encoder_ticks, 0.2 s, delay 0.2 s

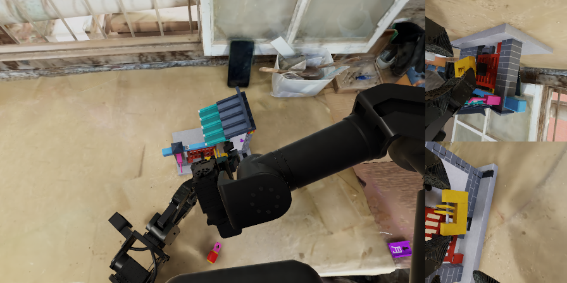R joints -100 -24 111 -130 41 7 89, 394 -11 83, 58 -9 -81, -17 96 -23, 66. L joints 30 57 -34 -143 116 -21 -8, 320 48 86, 79 -61 -8, 14 6 99, 44. Camera 164 16 718, 40 -3 -91, -7 -100 0
912,1770,3306,573,2515,2132,3062,66,2387,2693,1657,420,3365,1804,1959,44

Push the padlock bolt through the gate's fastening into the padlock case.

912,1770,3307,571,2515,2131,3063,42,2514,2800,1698,381,3390,1757,1863,46
